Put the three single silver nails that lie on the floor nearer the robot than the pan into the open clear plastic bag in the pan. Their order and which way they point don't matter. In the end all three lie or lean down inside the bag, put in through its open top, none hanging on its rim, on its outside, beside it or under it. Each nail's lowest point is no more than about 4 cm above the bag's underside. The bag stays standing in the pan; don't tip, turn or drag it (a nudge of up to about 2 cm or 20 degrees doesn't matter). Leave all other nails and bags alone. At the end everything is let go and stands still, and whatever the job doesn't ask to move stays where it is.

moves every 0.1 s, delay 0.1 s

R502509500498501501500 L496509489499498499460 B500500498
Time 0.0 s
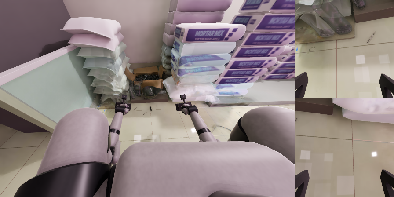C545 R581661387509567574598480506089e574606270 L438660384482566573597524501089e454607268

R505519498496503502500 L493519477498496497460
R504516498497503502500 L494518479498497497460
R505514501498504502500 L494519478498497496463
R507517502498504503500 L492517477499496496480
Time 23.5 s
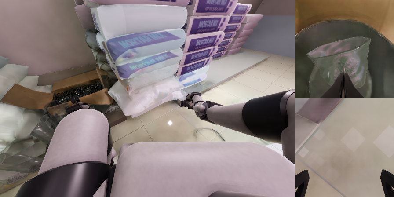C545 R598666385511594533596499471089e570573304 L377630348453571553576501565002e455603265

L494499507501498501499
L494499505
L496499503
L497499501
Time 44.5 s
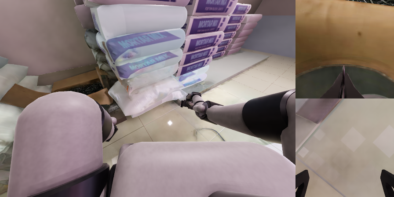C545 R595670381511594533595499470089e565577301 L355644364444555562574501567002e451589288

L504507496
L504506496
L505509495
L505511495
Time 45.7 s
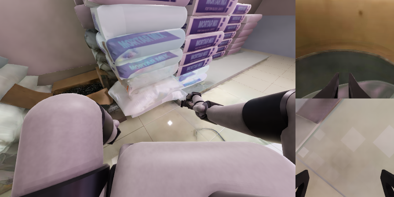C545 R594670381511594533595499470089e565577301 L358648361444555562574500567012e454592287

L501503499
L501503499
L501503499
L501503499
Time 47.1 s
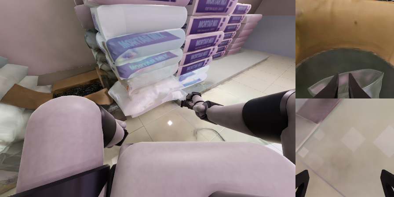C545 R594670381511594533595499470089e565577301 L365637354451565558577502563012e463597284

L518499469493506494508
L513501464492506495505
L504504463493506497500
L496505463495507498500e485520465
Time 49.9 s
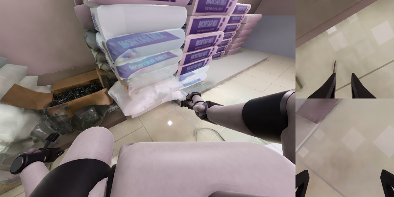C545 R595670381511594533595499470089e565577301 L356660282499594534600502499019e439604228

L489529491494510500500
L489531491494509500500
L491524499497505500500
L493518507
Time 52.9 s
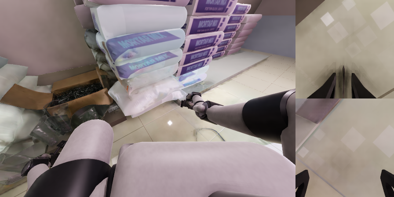C545 R595670381511594533595499470089e565577301 L350686279503597524599501485019e427598240

L499503501
L499503501
L500504500
L499503500
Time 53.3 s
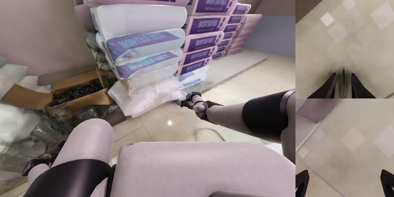C545 R595670381511594533595499470089e565577301 L350687279503597524599501485019e426597242

L499503501
L500500500
L500500500
hold
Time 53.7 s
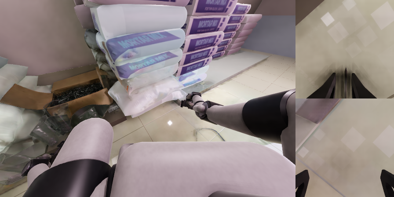C545 R595670381511594533595499470089e565577301 L349687279503597524599501485019e426597243

L501502498
L501502499
L501503498
L500503498500500500481
L500502500500500500481
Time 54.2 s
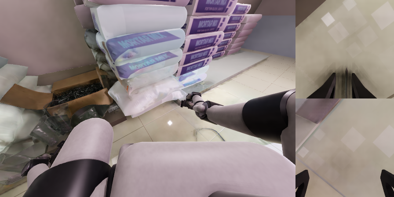C545 R595670381511594533595499470089e565577301 L349687279502597524599501485014e426597243

L500502500500500500493
hold
hold
L501502500
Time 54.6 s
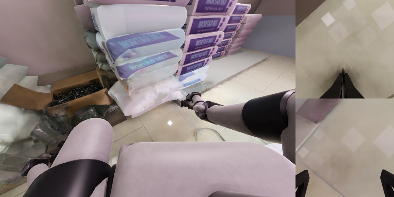C545 R595670381511594533595499470089e565577301 L349687279503597524599501485002e426597242

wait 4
L500485499
L501469497499499499499
L506455494500497499499
L511451492501495499498
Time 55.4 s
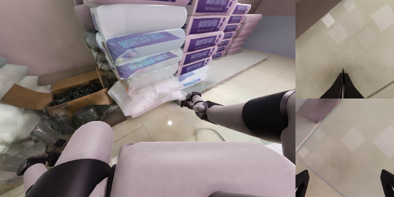C545 R595670381511594533595499470089e565577301 L349677280502597526599502487002e429599237

L517456501505491499499
L521465510508486499499
L522468518511484500499
L521467521512484500499e521512496
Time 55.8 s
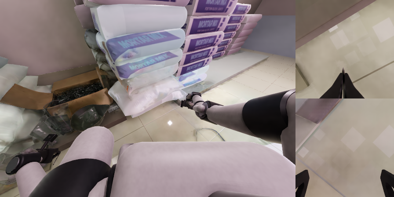C545 R594670381511594533595499470089e565577301 L354658283497594535600503501002e437604229

L518467524512484500499e517510501
L518467529512484501499
L515474532510486501499
L511481535508489501499
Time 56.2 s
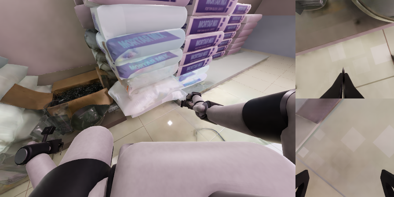C545 R595670381511594533595499470089e565577301 L362645293487587547597502523002e445608230

L509486534507490502499
L506490522505493501499
L505494523503494501499
L504496529503493502499
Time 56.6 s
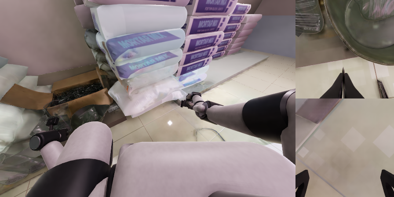C545 R595670381511594533595499470089e565577301 L365640305480583552594501534002e448610239

L508494540504493502499
L504493526503495501499
L503494525503495501499
L502496528503493502499
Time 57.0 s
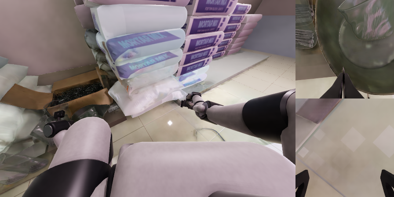C545 R595670381511594533595499470089e565577301 L367638317474580554591502541002e450610248

L507496538504493501499
L505498526503495500499
L504499524503495500499
L504499528502493501499
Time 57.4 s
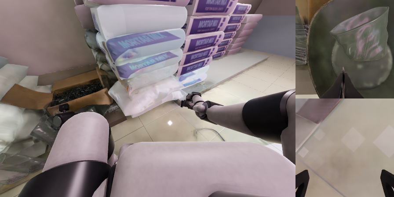C545 R595670381511594533595499470089e565577301 L368635329468577555588502548002e454609258

L507499535503493501499
L506497528503496501499
L504498521503496501499
L502499518502496501499
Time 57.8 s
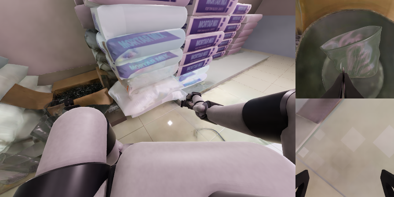C545 R595670381511594533595499470089e565577301 L370634339462574555584502555002e458606268

L504500518502497500499
L502498516501498501499
L502500513501498501499
L502501510
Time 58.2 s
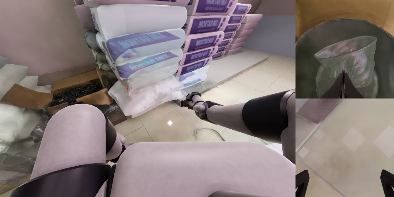C545 R595670381511594533595499470089e565577301 L371634345459573555581501559002e460604274

L502501508501498500499
L501500508
L502500509
L501500508501499500499
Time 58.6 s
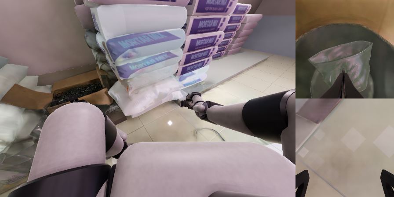C545 R595670381511594533595499470089e565577301 L371633349458572555580501560002e462603277

L501500506
L501501503
hold
L500502500
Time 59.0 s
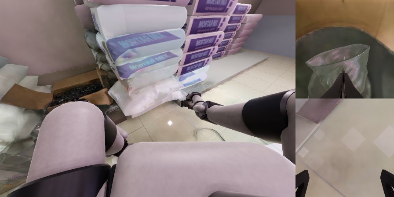C545 R595670381511594533595499470089e565577301 L372633350457572555580501561002e462602279

L500502500
L500502500
L500502500
hold
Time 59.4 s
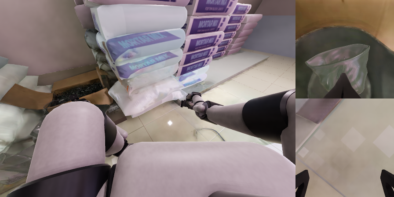C545 R595670381511594533595499470089e565577301 L372633350457572555580501561000e462602279

hold
hold
hold
hold
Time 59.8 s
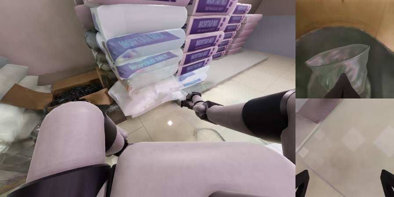C545 R595670381511594533595499470089e565577301 L372633350457572555579501561000e462602279

hold
hold
L502503499497504500519
L504505498495508499519
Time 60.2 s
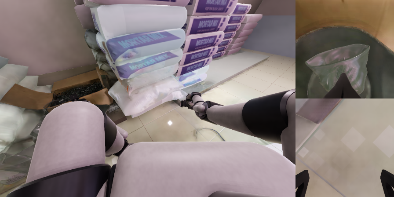C545 R594670381511594533595499470089e565577301 L372633351457572555580501560001e462602278

L507509497491513498517
L505510492489514499500
L506510492489515499500
L506510492489515499500
